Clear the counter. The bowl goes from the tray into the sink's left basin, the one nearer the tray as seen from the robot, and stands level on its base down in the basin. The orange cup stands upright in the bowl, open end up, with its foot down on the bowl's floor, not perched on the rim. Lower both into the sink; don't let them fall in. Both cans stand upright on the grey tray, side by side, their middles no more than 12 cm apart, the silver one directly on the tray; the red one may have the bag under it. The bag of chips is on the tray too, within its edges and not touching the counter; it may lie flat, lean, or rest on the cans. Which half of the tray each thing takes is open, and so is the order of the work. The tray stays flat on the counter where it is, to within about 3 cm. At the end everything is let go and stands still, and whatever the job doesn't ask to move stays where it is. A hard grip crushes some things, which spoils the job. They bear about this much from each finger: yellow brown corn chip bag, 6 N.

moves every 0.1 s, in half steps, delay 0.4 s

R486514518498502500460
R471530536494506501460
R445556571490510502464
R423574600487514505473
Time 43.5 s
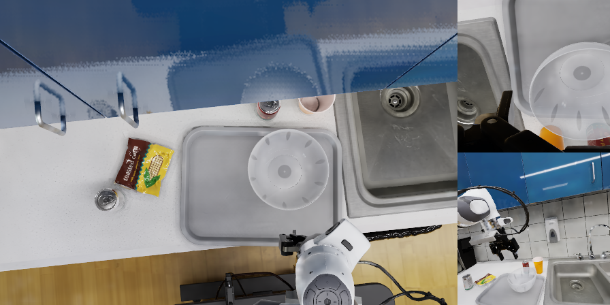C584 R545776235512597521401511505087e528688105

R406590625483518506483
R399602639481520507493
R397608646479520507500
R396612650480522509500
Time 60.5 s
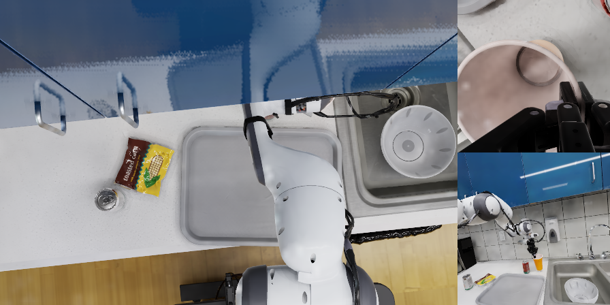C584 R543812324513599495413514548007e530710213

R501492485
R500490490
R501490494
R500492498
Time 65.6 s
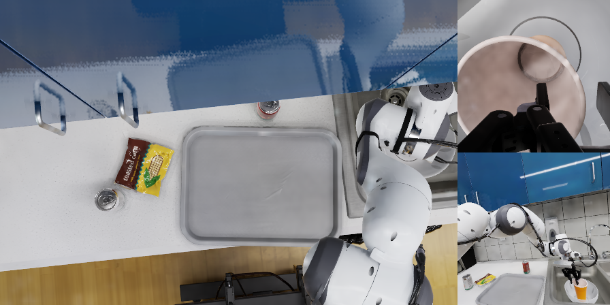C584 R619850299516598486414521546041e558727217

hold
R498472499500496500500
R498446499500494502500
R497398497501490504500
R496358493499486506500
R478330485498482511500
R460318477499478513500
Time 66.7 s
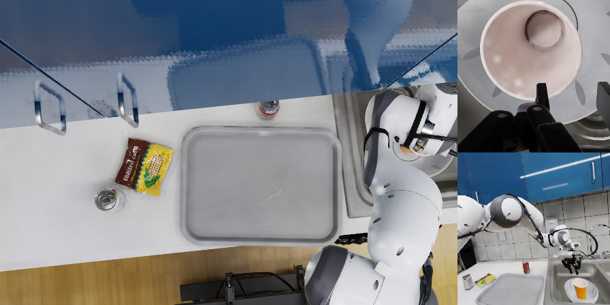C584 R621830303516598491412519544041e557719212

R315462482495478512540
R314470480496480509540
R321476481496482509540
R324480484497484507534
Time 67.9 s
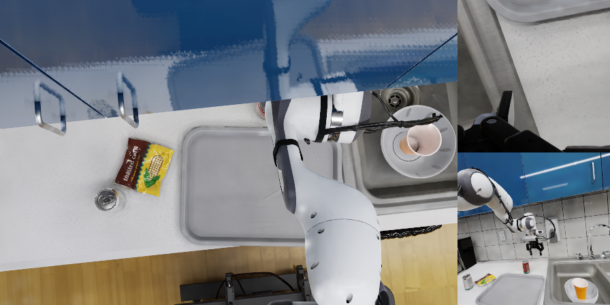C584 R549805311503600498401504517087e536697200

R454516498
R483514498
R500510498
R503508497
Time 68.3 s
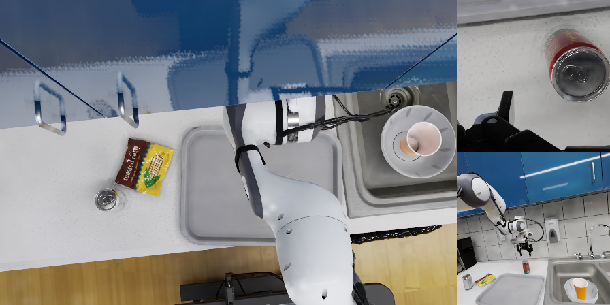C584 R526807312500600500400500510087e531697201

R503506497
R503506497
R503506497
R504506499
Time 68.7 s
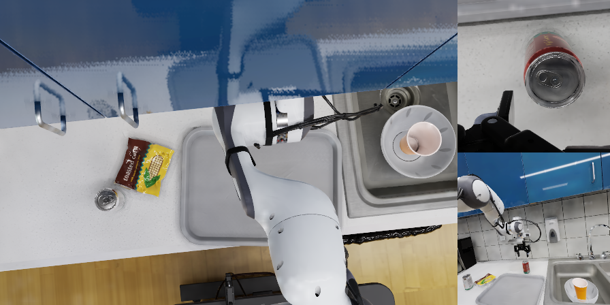C584 R522809312500600499400500508087e529698202

R501504498
hold
hold
hold
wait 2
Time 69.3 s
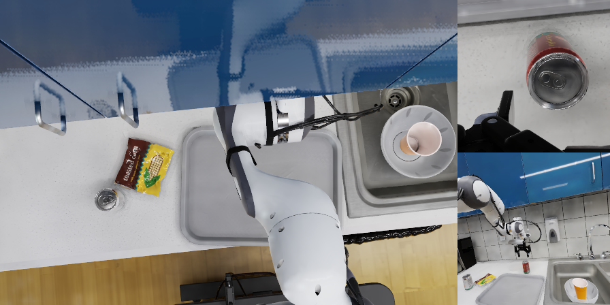C584 R522809312500600499400500509087e529698202

hold
hold
hold
R507522503
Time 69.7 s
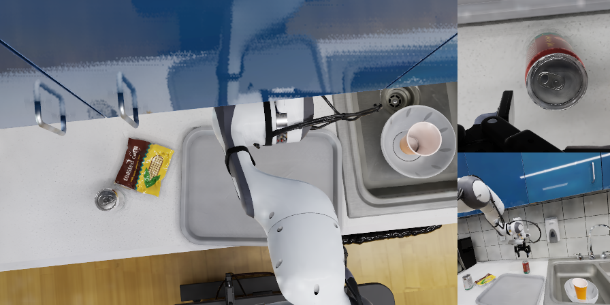C584 R522810312500600499400500509087e529698202

R510548506
R510568506
R508584508
R504582507
R502576508
R502550508500498500460
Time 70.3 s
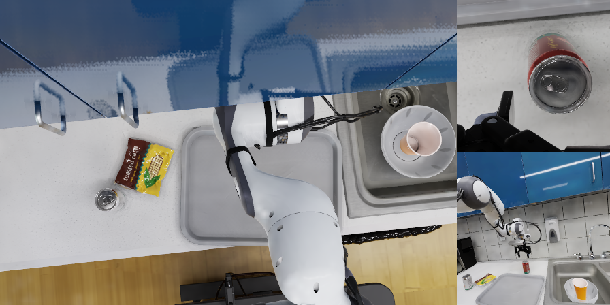C584 R523812312500600500400500509087e529699203

R502528508502498500460
R502510508502498500460
R501502506500498500460
R501500504500498500460
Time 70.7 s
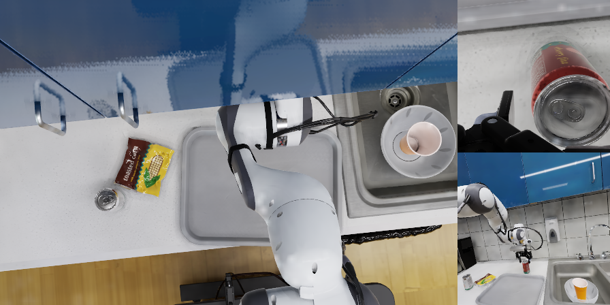C584 R523824312500600499400500510085e529702207

R501502504500498500460
R501476504500498500460
R501450504500498500460
R501430504
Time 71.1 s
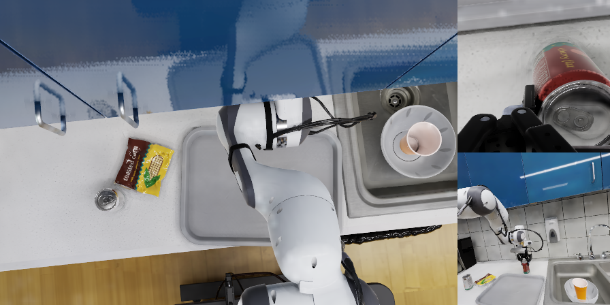C584 R524826313500600500400500510058e530704208

R500414500
R501428494
R500448490
R497470488
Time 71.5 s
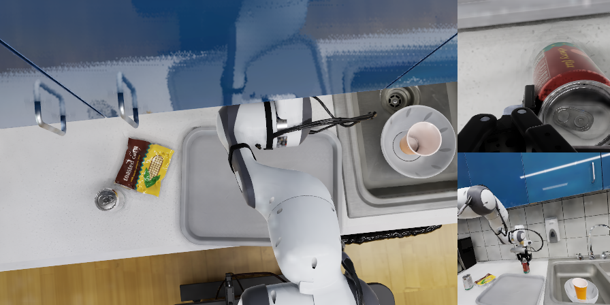C584 R524825313500600501400500510058e529703207

R497482488494498499490
R498488492
R497490497
R498492500
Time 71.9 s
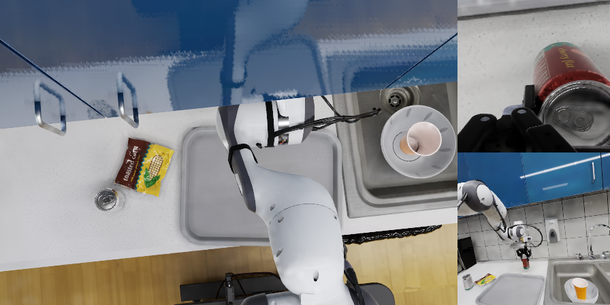C584 R524817314500600502400500510058e529700205

R499496502
hold
hold
hold
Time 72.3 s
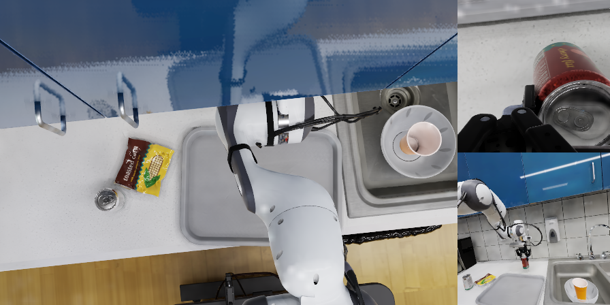C584 R524815313500600500400500510058e529700204

hold
R514502474
R529502448500496500490
R552500399
R568498363502494500490
R580494335504492499490
R582492318506492499490
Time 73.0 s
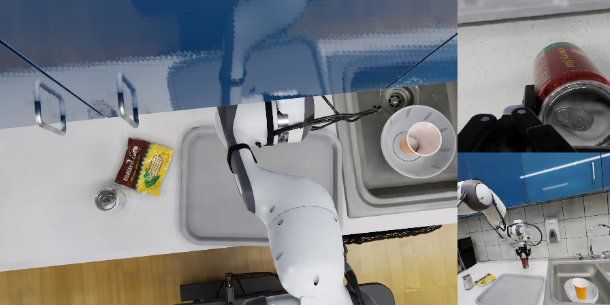C584 R524815312500600499400500509058e530699203

R572504329508492500490
R562518347508494500490
R541536396508496500490
R523550441508498500490
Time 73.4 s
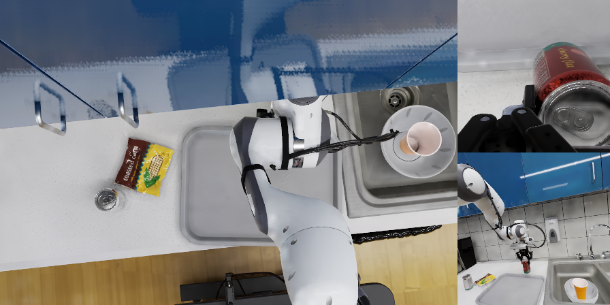C584 R534816296501600496400501505058e532692194

R509548477508500500490
R503544495508500500490
R503530505508500500490
R504520507508500500490
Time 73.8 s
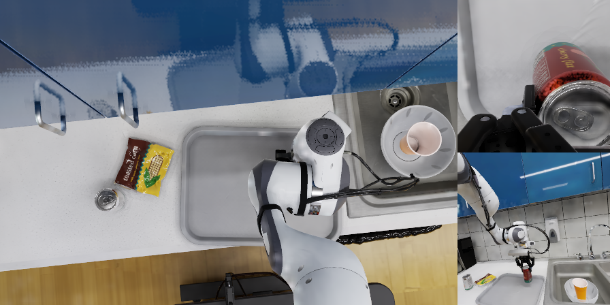C584 R543819276502600496400502501058e533685182

R504512509506500501490
R504508509506502501490
R504506509506502501529
R504506509506502501529
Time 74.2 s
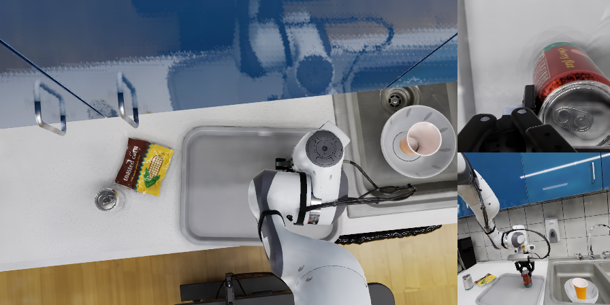C584 R543824273501600496400501501058e533685183

R503506505506502501529
R502506500504502499522
R499508496500500500513
R499506496
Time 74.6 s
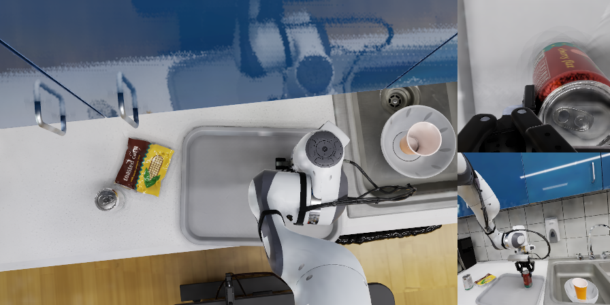C584 R544824273501600497400501500062e534685183

R498502499
hold
hold
hold
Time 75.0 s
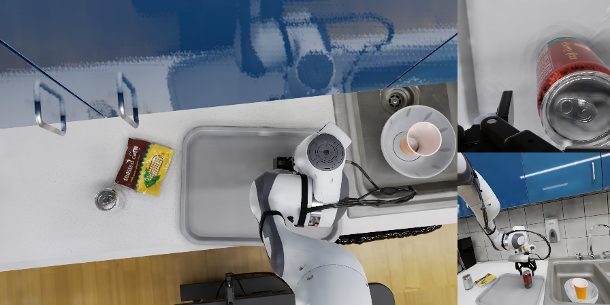C584 R544825274501600499400501501088e534685183

hold
hold
hold
R500474500
R500448500
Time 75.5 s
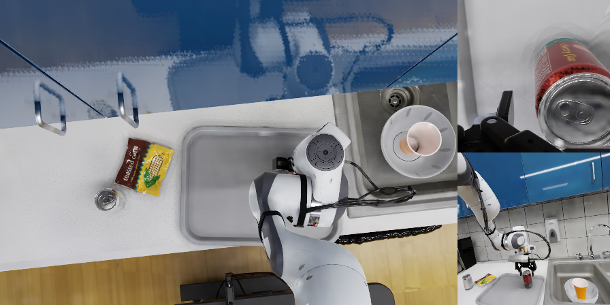C584 R544825274502600499400502501087e534685183

R496406499500498500500
R488370495498496500500
R453372484
R420390474498494500500
R376432462498494500500
R347464454
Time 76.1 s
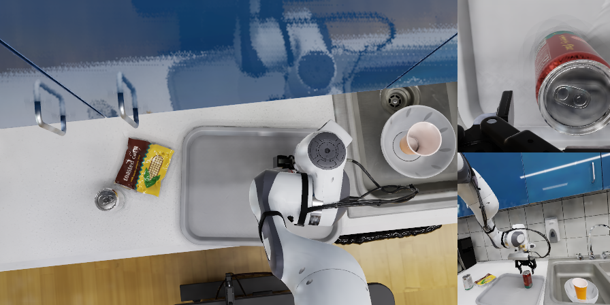C584 R544820275501600500400501501087e533684181

R333486447496500499500
R333494445496500499500
R337492446
R340490450497502497500
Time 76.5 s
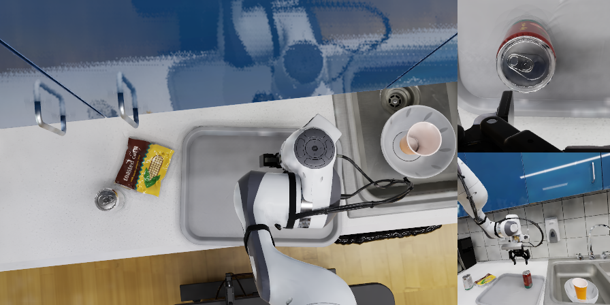C584 R532805275500600501400500496087e529680171

R343488453
R341488455499502496500
R342488459
R341490464499502496500
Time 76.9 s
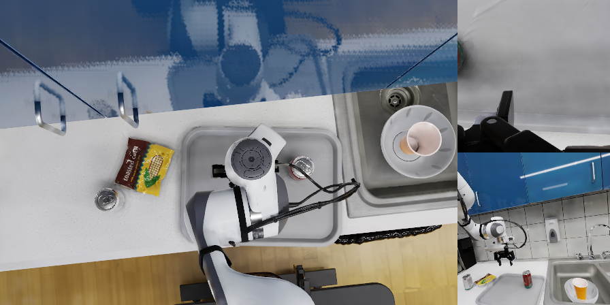C584 R504805269499600500400499492087e524679168

R341494470
R342502474497502495500
R343510478497502495500
R343516480498500492500
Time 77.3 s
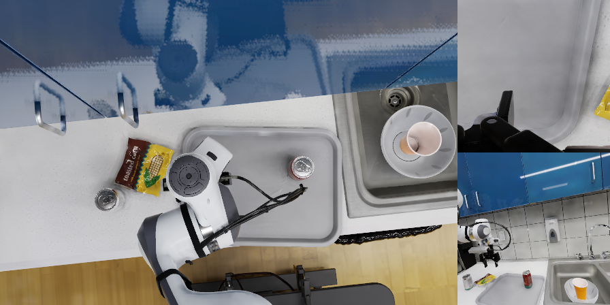C584 R478804262498600501401498489087e520679167

R350520484498500492500
R357524487498502492500
R386522494498502492500
R412518500498504492500
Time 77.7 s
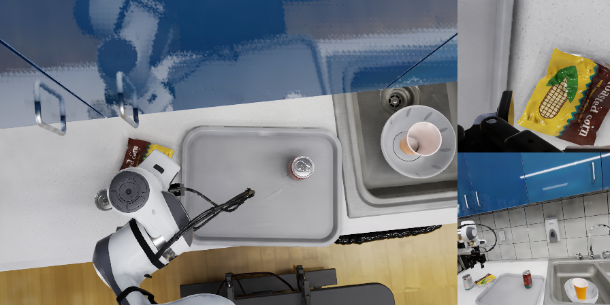C584 R452804256497600501401497487087e515681171

R452510507500504492500
R480502513500506492500
R499496513502506491500
R505492511502506491500
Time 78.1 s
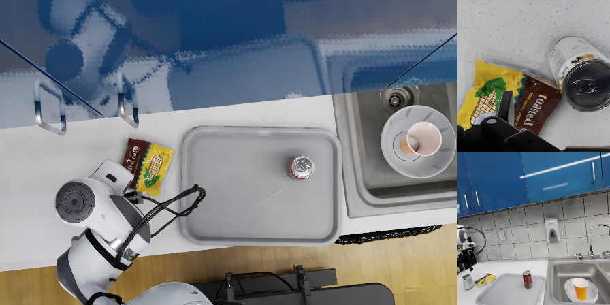C584 R430808251497600500401497485087e509685178

R508492508502506491500
R508492506502504491500
R505494505501504494500
R503498503
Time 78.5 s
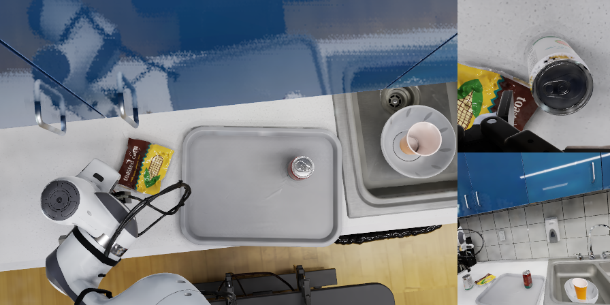C584 R425810252497600499401496485087e506688182

hold
hold
hold
hold
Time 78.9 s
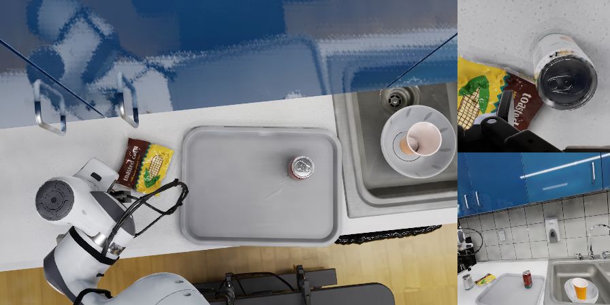C584 R426809252500600500401500486087e506688182

hold
hold
hold
hold
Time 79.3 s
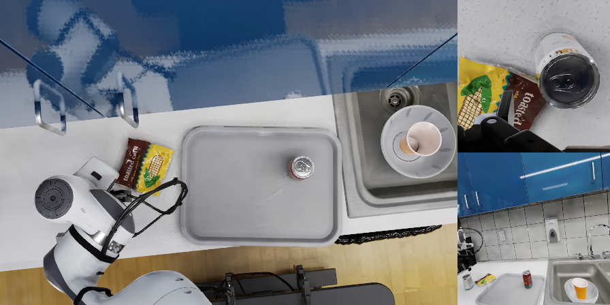C584 R426809253500600499401500487087e506688183

hold
R497524503
R493548506
R491570506
R488584509
R486584510
R486578511
R488554511505502505460
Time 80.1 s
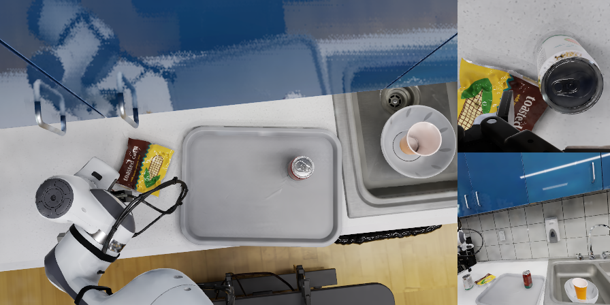C584 R427812252501600499401501487087e505689185

R488532509505502505460
R490514509505500503460
R490504509507500503460
R492502510507500503460
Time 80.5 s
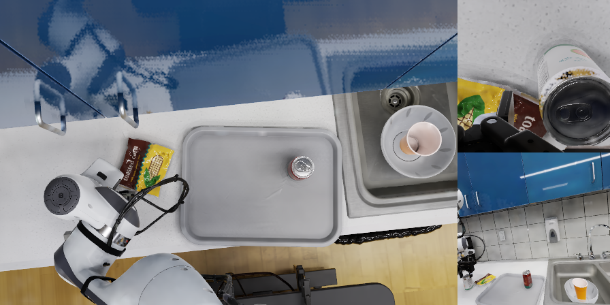C584 R426823252502600497401501487086e503694190

R494504508507500503460
R494478508505502503460
R495452505504502501460
R497432503
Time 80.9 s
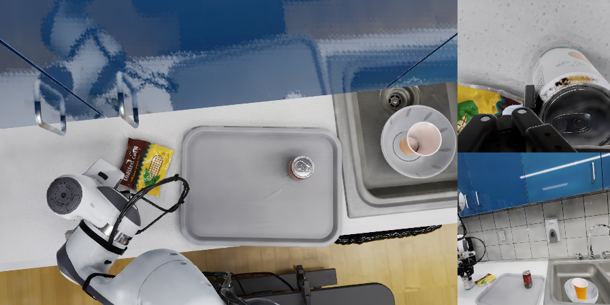C584 R426826252501600497401501487058e503695192

R500416500
R504430493
R505448486
R506468482
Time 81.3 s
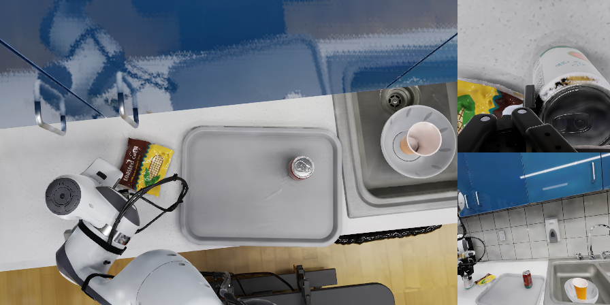C584 R425824254500600499401500487058e502695191

R506482480
R504486481494500501490
R504486481494500501490
R504486483
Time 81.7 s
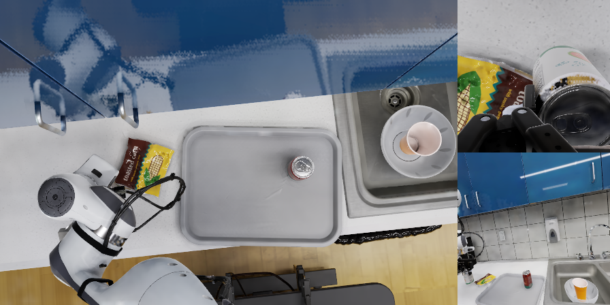C584 R424817256500600502401501487058e503692188

R505486486
R506490492
R505496497
R504500499
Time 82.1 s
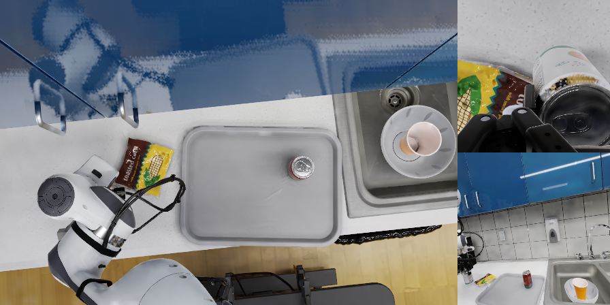C584 R424816255500600501401500488058e504692187

R502504501
R501504504
R499502504
R499502504
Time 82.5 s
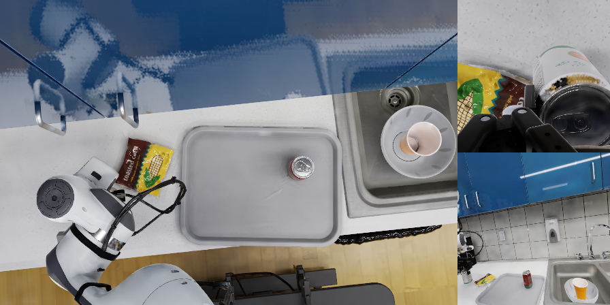C584 R425814253500600500401500487058e504690186

R499502504
R497502505
R497502503
R497502503
R497502503
R523496501
R548490501500502500490
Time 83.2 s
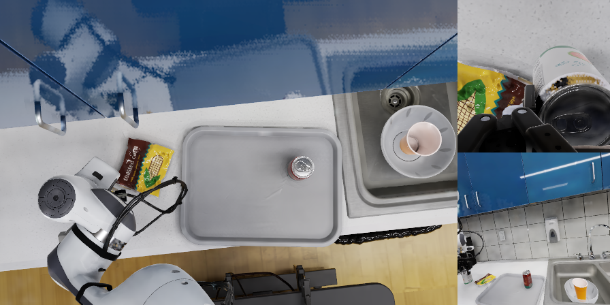C584 R426814253500600500401500487058e505690185

R596484498
R634476495500504500490
R666474491502506500490
R683476490504506499490
R688480486504506499490
R687486484506506501490
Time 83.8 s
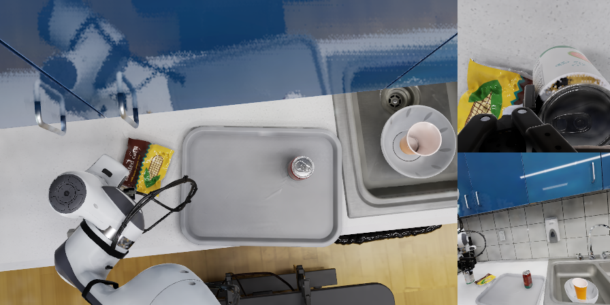C584 R433814254500600498401500488058e507689184

R685488483506506501490
R683490483506506501490
R681490484506506499490
R680490486504506501490
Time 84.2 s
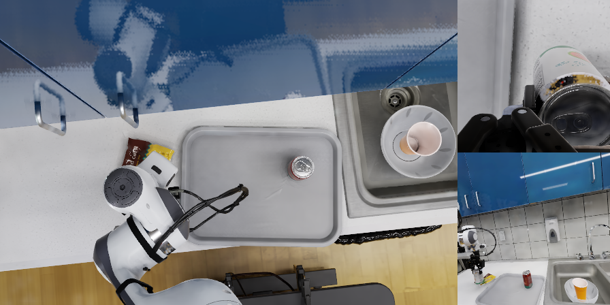C584 R458812254501600496400501491058e515683175

R676490489504506501490
R675490491504506501490
R675490493506506501490
R673492494506506499490
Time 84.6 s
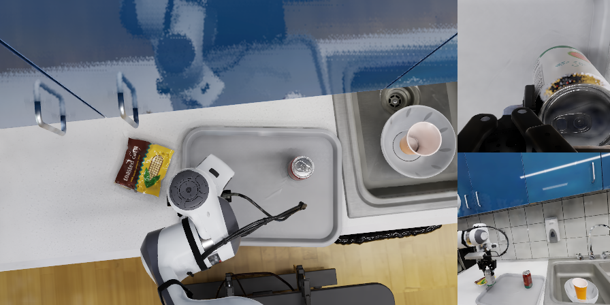C584 R487812253501600496400501494058e521679165

R669496495506506499490
R665500496504504499490
R636528503
R607554509503500495490
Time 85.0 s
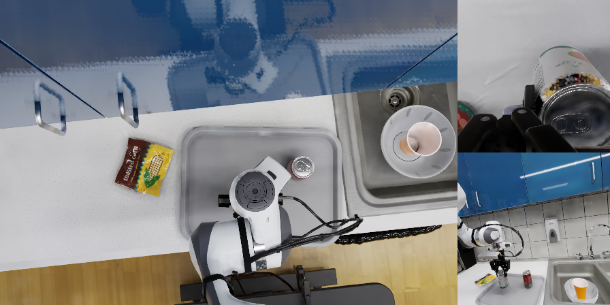C584 R514812252501600495400501498058e525677159

R563570514503498495490
R533576517501498494490
R514566517501496494490
R512552516501496494490
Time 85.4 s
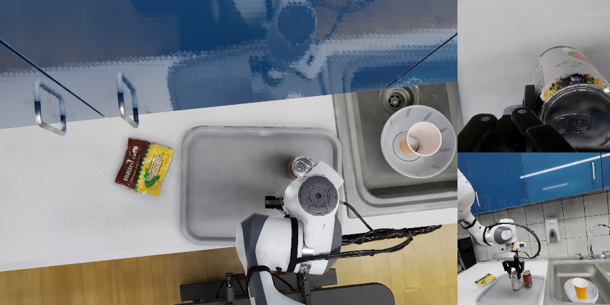C584 R538813251499600496400499502058e529677159

R510530514503498495490
R510514516503498495490
R510504516503498495490
R510504514503498495490
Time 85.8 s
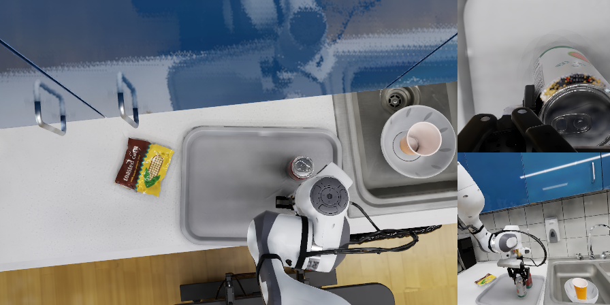C584 R543822251499600496400499502058e531679166

R510504514503498495530
R510502514503498495530
R509502510501498496530
R506502507501500496522
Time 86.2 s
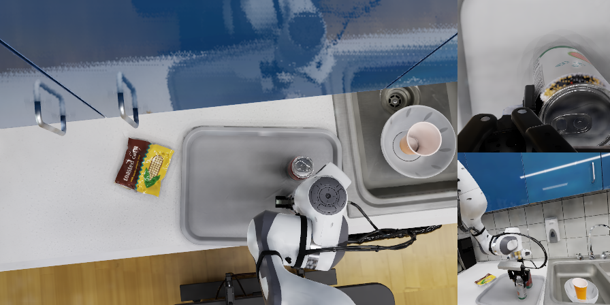C584 R543825251499600496400499502058e531679169

R502506501500502498513
R498506500
R496504499
hold
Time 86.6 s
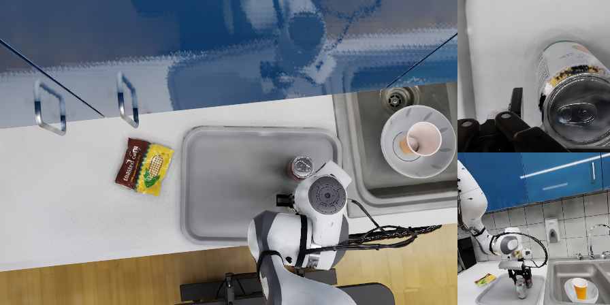C584 R544824253501600497400501500079e531680169

hold
hold
hold
hold
